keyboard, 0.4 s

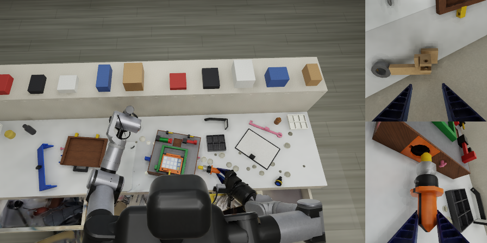R 190 1297 316, -58 51 63, 13 -71 69, 26. L -324 1214 552, -33 89 33, -90 -40 18, 46. Camera 1341, 1 91 42, 100 -1 0

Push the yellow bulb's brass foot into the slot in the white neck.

R> a2 f7 x26
